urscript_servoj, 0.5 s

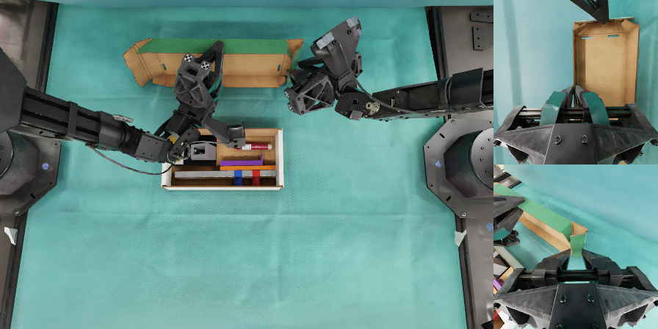R joints -12 6 48 -107 31 139, 188 -102 69, 62 50 -61, 60 -80 -5, 25. L joints 1 26 35 114 77 -65, 191 48 124, 90 -44 -1, -2 -1 -100, 2. Camera -130 9 684, 20 -2 -98, 1 -100 2
servoj([-0.2076, 0.1069, 0.8380, -1.8630, 0.5424, 2.4204]) # right
rq_move(170) # right
servoj([0.0246, 0.4583, 0.6150, 1.9837, 1.3443, -1.1384]) # left
rq_move(247) # left

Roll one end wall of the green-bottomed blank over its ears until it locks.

servoj([-0.2055, 0.0950, 0.8606, -1.9855, 0.4961, 2.4767]) # right
rq_move(166) # right
servoj([0.0153, 0.4581, 0.6256, 1.9879, 1.3294, -1.1450]) # left
rq_move(255) # left
